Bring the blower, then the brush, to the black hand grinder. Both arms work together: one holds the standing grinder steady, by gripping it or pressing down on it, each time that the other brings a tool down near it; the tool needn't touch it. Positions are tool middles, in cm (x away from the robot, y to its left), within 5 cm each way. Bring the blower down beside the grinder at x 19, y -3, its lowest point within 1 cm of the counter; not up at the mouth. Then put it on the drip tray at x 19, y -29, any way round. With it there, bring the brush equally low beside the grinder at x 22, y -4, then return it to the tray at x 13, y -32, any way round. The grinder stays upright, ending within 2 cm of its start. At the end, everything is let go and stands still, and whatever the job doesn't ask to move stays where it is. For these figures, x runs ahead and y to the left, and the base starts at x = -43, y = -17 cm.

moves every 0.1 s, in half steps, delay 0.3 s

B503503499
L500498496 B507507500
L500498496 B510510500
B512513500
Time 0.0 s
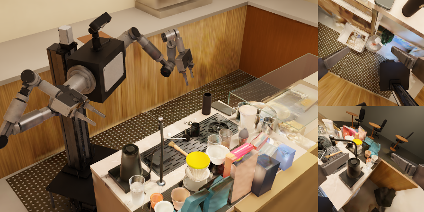C534 R441720552585540466476471407092e341729534 L549785742528595487462499408092e520774777 E500543

B513514500
B513514500
B513514500
B513513500
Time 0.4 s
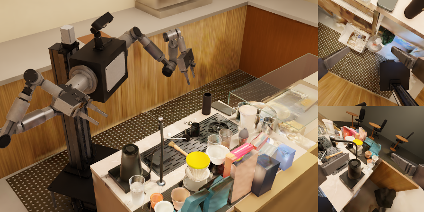C534 R444720553585540466476471407092e344729535 L552785743528595488462499408092e523774779 E500543

B513513500
B513513500
B513514500
B513514500
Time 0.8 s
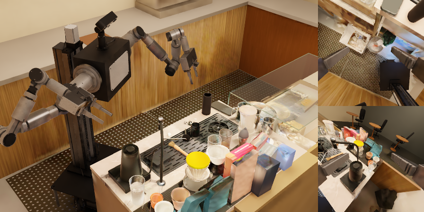C534 R448720555585540466476471407092e348729537 L557785745528595488462499408092e527774781 E500543

B513514500
B513514500
B513513500
B512513500
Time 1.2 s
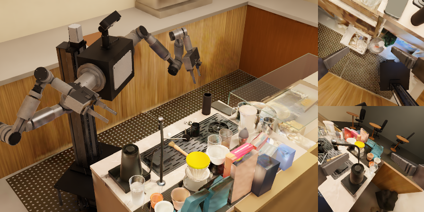C534 R453720557585540466476471407092e353729539 L562785747528595488462499408092e532774783 E500543

B512513500
B512513500
B513514500
B513514500
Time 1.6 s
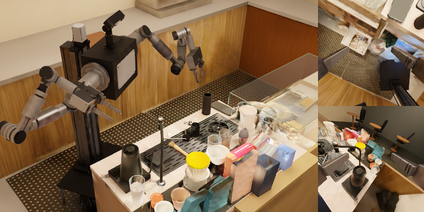C534 R457720559585540466476471407092e358729541 L566785749528595488462499408092e536774785 E500543

B513514500
B513514500
B513513500
B513513500
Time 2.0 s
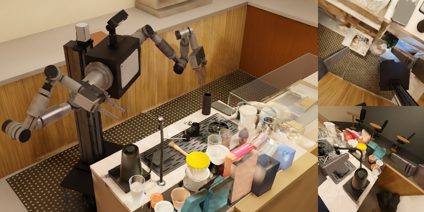C534 R462720561585540466476471407092e362729543 L571785751528595488462499408092e541774787 E500543

B513513500
B513514500
B513514500
B513514500
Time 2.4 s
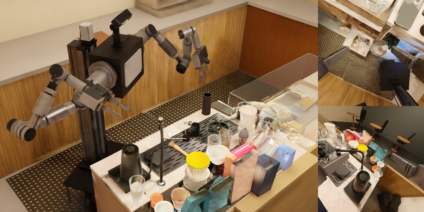C534 R466720563585540466476471407092e367729545 L575785753528595488462499408092e545774789 E500543

B513514500
B513513500
B513513500
B513513500
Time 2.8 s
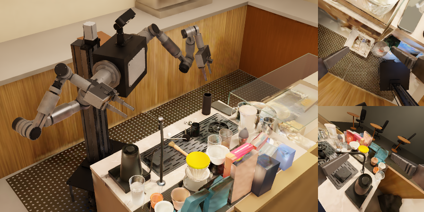C534 R471720565585540466476471407092e371729547 L580785755528595488462499408092e550774791 E500543

B513514500
B513514500
B513514500
B513514500
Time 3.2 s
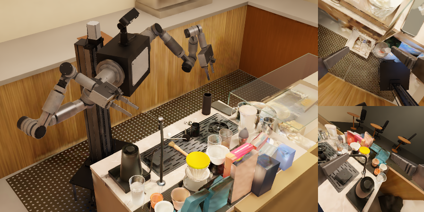C534 R476720567585540466476471407092e376729549 L584785757528595488462499408092e555774793 E500543

B513513500
B513513500
B512513500
B512514500
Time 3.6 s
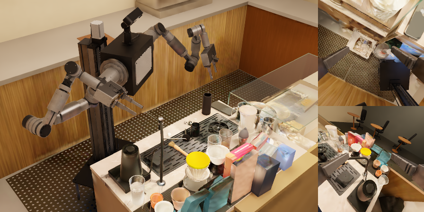C534 R480720569585540466476471407092e380729551 L589785759528595488462499408092e559774795 E500543

B512514500
B513514500
B513514500
B513513500
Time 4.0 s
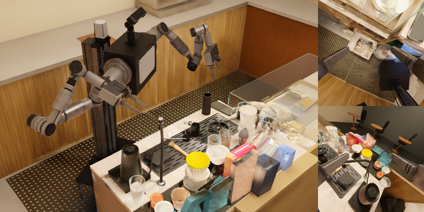C534 R485720571585540466476471407092e385729553 L593785761528595488462499408092e564774797 E500543

B513513500
B513513500
B513514500
B513514500
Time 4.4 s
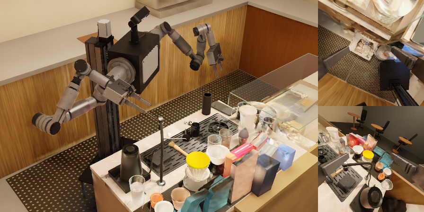C534 R489720573585540466476471407092e389729555 L598785763528595488462499408092e568774799 E500543

B513514500
B510510500
B506506500
hold
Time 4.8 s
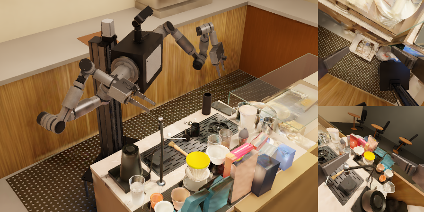C534 R494720575585540466476471407092e394729557 L602785765528595488462499408092e573774801 E500543

hold
hold
R519502505503494503470 L495496487499506498492
R538504511507486506470 L490490474499510496492
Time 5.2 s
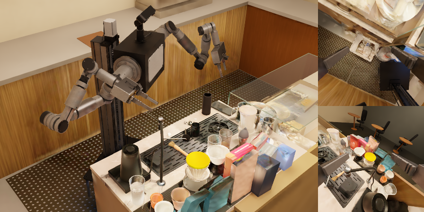C534 R496720576585540466476471407092e396729558 L605785766528595488462499408092e575774802 E500543

R573510521513476512479 L478480448495518493500e515480499
R600514530519466516492 L469474431495526491500e521472498
R607520532520464518500e508406505 L466472428496530489500
R609520533520464518500 L465470426494530490500
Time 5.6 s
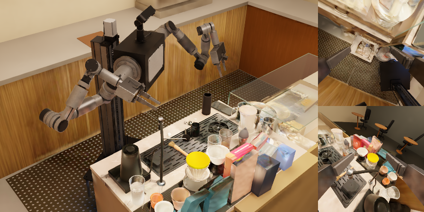C534 R502720579586544474485474405068e396725558 L603784762529594485457499410085e576773800 E500543

R607526532518466519500 L460472423494530490500e518470480
R604532531515470518500 L458474424494530490500e521466488
R602542531513474516500 L456476429493528492500
R601548529512478515500 L452478431493528492500
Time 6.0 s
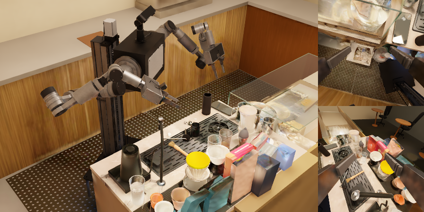C534 R525723585583555504514487402064e400706559 L595778746532591474439499421085e579768795 E500543

R597556529507482512500 L447482430493528492500
R593562529504484511500 L445484431491528493500e506484470
R590568527502488510500 L442486432491528493500e503488473
R590572527499492509500 L439488438492528495500
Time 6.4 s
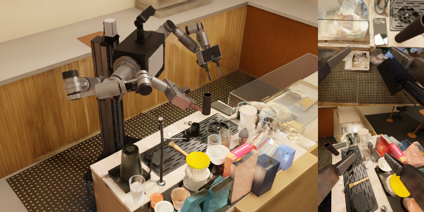C534 R547730591575562524532497405063e421689557 L585773731530588463423500436085e582764789 E500543

R588576528498492507500 L437488437492526495500
R587576526498492507500 L439488438492526495500
R585574527497492508500 L456492453492520497500
R586574529497492508500 L469496469495512498500e483514466
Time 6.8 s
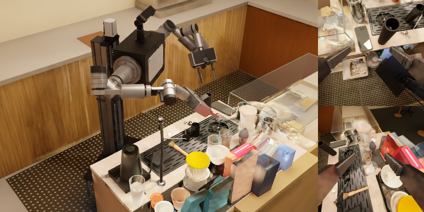C534 R566744597569566530540499409063e445684556 L573771716525584452412500453085e581762781 E500543

R563556523498494507500 L483498485497506499500e483514472
R540538515500496504500 L496498495
R520518507
R505506502
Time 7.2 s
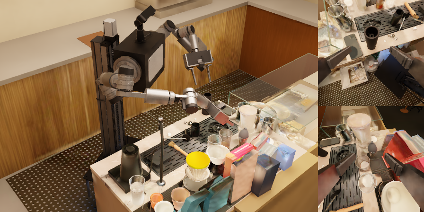C534 R584759602563570532545500411063e468687559 L564769707521581445406500465085e579763774 E500543

hold
hold
R511514506 L503514490
R523528510 L507526480
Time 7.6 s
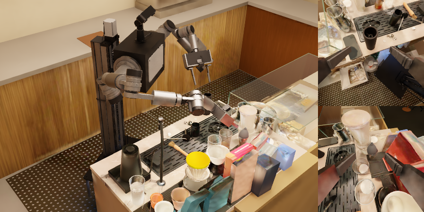C534 R589761603563571533546500411063e475690560 L564769707521580444406500465085e578764773 E500543

R541550518 L514546465
R554564524 L519562454e462560508
R551566527 L518564457e458562501
R546560525 L512558459
R541550523 L512552463
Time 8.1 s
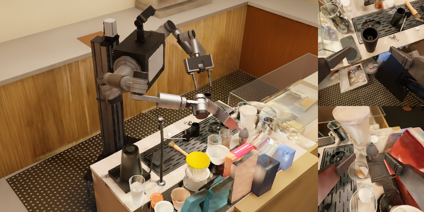C534 R595769606562571533546500411063e481694562 L567776702521580444406501466085e575770775 E500543

R536542521 L510550466e463540497
R525530516 L508538476e459538488
R517522511 L504524483
R508512505 L503510492
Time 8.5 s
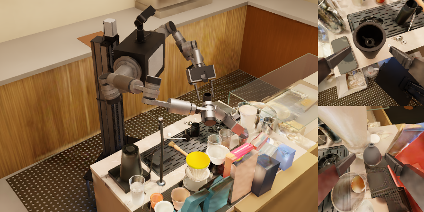C534 R605781611562571533546500411063e492701566 L569788693521580444406501466085e569779776 E500543

R501504504 Le492506495
R500500500500498500460 L500500500502500499460e493504494
R500500500500498500460 L499500498500500500460
R500500500500500500466 L500500500500500500460
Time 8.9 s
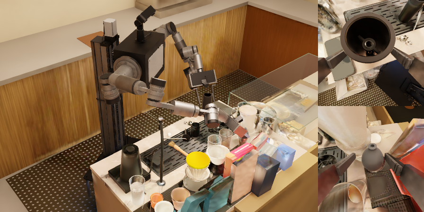C534 R608784613562571533547500412063e496705568 L570792690520581444406500466085e564784776 E500543

R500500500500500500479 L500502500500500500460
R500500500500500500491 L500500500500500500460
R500500500500500500491 L500500500500500500460
R500500500500500500491 L500500500500500500460
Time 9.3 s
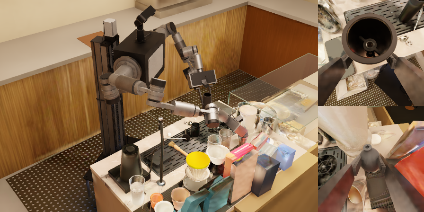C534 R608784613562571533548500412029e496705568 L570792690521581445406500466051e563784775 E500543

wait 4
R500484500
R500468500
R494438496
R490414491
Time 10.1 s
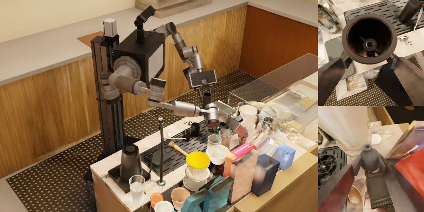C534 R608784613562571533548500412028e496704568 L570792690521581445406500466051e563784775 E500543

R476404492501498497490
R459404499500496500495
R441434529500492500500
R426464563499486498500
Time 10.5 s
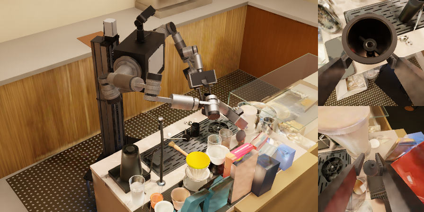C534 R606771612562571534548499412023e492697568 L570792690521581445406500466051e563784775 E500543

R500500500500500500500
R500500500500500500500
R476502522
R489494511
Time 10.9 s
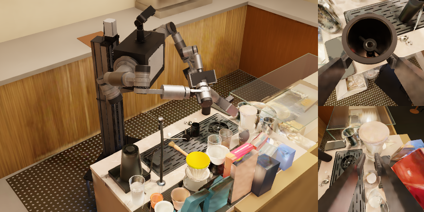C534 R596758618560571537553500415020e483688566 L570792690521581445406500466051e563784775 E500543

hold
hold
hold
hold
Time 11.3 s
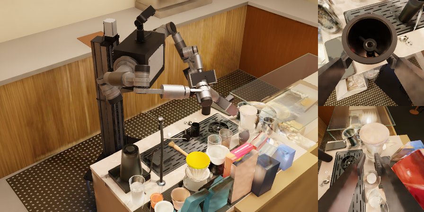C534 R594758620559571538554500416020e483688566 L570792690521581445406500466051e563784775 E500543

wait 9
R498504484500502500540
R494506468500504500540
R490512440500506500532
R486516420500508500519
R489514432500508500506
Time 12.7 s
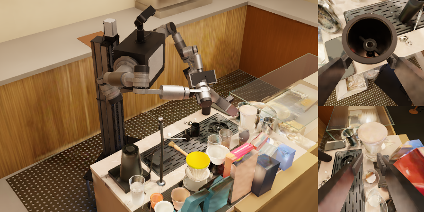C534 R594759617560571537553500415036e482689565 L570792690521581445406500466051e563784775 E500543

R493510453500506500500
R496504478
R498502494
hold
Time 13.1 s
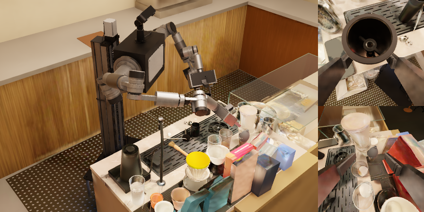C534 R592761603562570534548500412062e477691560 L570792690521581445406500466051e563784775 E500543

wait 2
R510514505
R521526509
R536550516
R548566520
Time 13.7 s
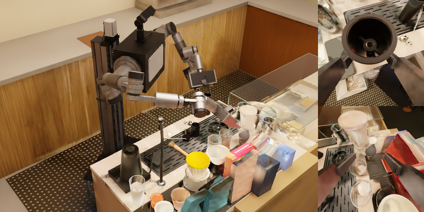C534 R592762602562571534547500412062e477693560 L570792690521581445406500466051e563784775 E500543

R545568523
R543560522
R538548522
R533540519
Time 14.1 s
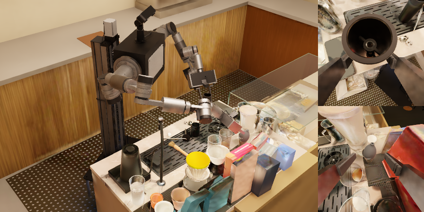C534 R599773604562571533547500412062e485698562 L570792690521581445406500466051e563784775 E500543

R523530515
R515522511
R508510505
R503502503
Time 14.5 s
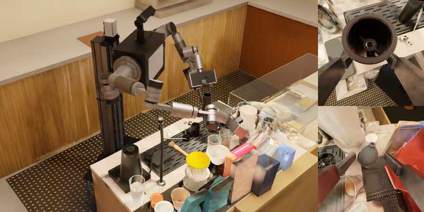C534 R607783608562571533547500412062e493705566 L570792690521581445406500466051e563784775 E500543

hold
hold
hold
hold
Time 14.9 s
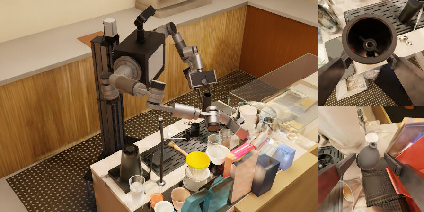C534 R609785609562571533547500412062e495707567 L570792690521581445406500466051e563784775 E500543

R500500500500502500460
R500500500500502500460
R499500498500500500467
R500500500500500500480
R500500500500500500489
R500500500500500500489
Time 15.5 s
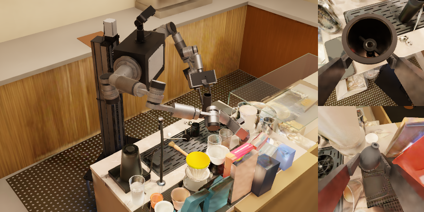C534 R609785609562571533546500411035e495707567 L570792690521581445406500466051e563784775 E500543

R500500500500500500489
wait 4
R500494500
R500488500
R500476500
R500464500
R500468500
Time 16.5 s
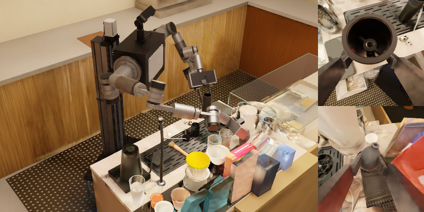C534 R609784609562571533547500412031e495707567 L570792690521581445406500466051e563784775 E500543

R500480500
R500492500
hold
hold
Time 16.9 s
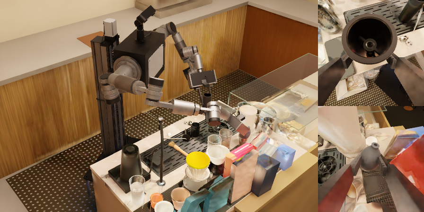C534 R609778609562571533547499412031e494703568 L570792690521581445406500466051e563784775 E500543

hold
R499476498
R499450496
R480424493
R461408489
R441432525500492500490
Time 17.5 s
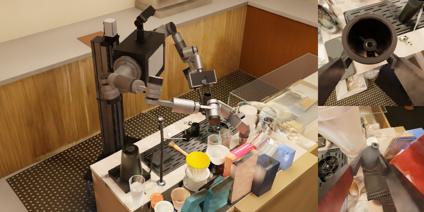C534 R608775609562571533547500412031e493701568 L570792690521581445406500466051e563784775 E500543

R428462562500486500490
R422482582499484498490
R422490588499482498490
R428506592500476500490
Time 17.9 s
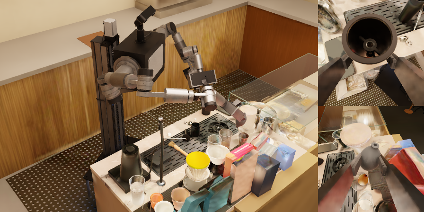C534 R599759613561571536551500414031e485691566 L570792690521581445406500466051e563784775 E500543

R435518594500474500490
R439534598500472500490
R445544601500468500490
R446548600500466500490
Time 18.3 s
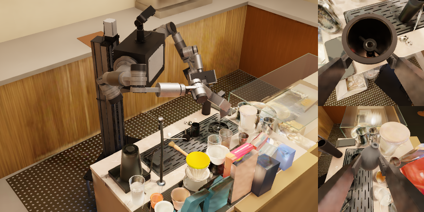C534 R583759632555571545563501422030e481687566 L570792690521581445406500466051e563784775 E500543

R446548600500466500490
R448550599500468500490
R449552595500470500490
R462562568500480500490
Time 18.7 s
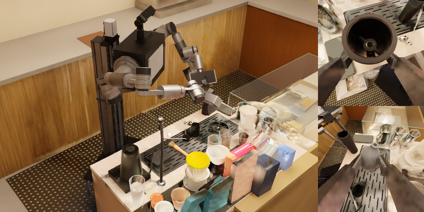C534 R571768653543571556579500439030e486691567 L570792690521581445406500466051e563784775 E500543

R476572544500488500490
R486568520
R493560509
R497538503
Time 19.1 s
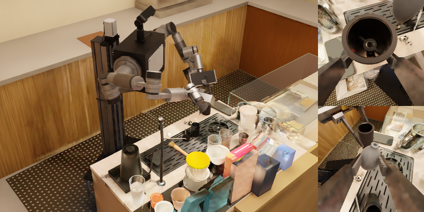C534 R562780670532571563589500455030e495698570 L570792690521581445406500466051e563784775 E500543

R498522501
R500510500
hold
hold
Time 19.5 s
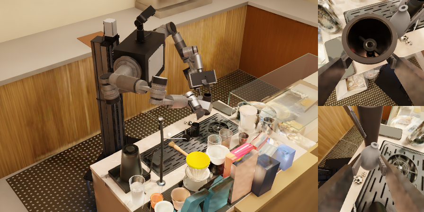C534 R560791672530571564590501456030e499704571 L570792690521581445406500466051e563784775 E500543

hold
R502480495493500503490
R503460490486498508490
R505430481471494513490
R506412470460492518490
R496432450455492517490
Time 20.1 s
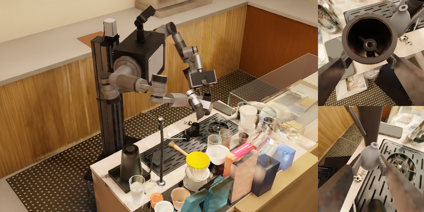C534 R560789671529574561590500457030e499701574 L570792690521581445406500466051e563784775 E500543

R484464431455492515490
R478484416453490516490
R474496411451490517490
R474500409453492516490
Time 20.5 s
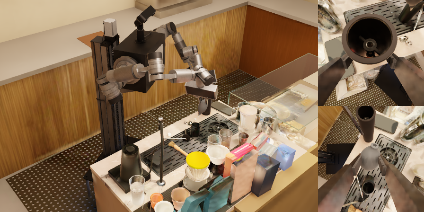C534 R560775662516591538592499462030e499683587 L570792690521581445406500466051e563784775 E500543

R474502409453490516490
R474518411456488515490
R473534414460488513490
R471556415465488509490
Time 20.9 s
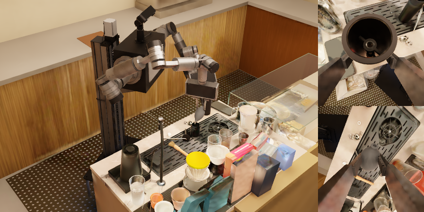C534 R555774643502600504595499468030e500677599 L570792690521581445406500466051e563784775 E500543

R471572419471486507490
R478576438474488506490
R485576455476492505490
R491570478484496504490
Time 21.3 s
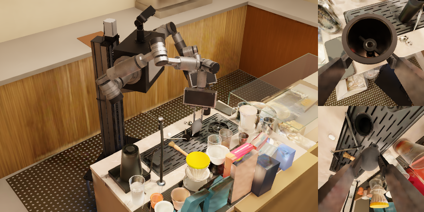C534 R549783624495597476597499478030e503677606 L570792690521581445406500466051e563784775 E500543

R498564494488498502490
R498544501494500502490
R498524501
R500510500
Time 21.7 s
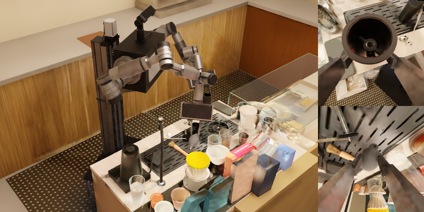C534 R546798616494592461599500483030e509683610 L570792690521581445406500466051e563784775 E500543

hold
hold
hold
R499500498500500500530
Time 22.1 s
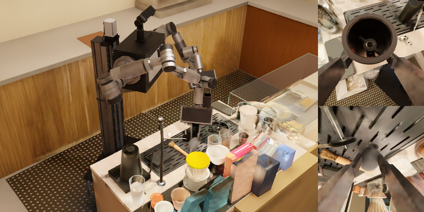C534 R546803617493591460599500483030e511687612 L570792690521581445406500466051e563784775 E500543

R499500498500500500530
R500500500500500500521
R502500499500500500508
hold
hold
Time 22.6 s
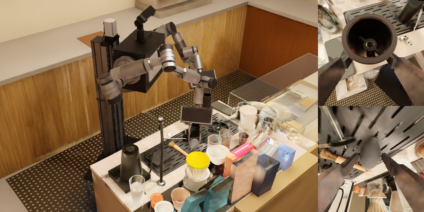C534 R546803616493591460599500483055e511687612 L570792690521581445406500466051e563784775 E500543

hold
R500486500
R500472500
R497452499500496500500
R495436498502494499500
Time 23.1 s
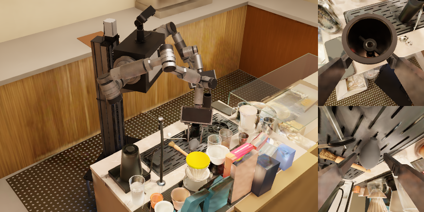C534 R546803616493591460599500483059e511686612 L570792690521581445406500466051e563784775 E500543

R486452492509480501473
R476476488517468504473
R468490484519462505483
R465498481519460505494
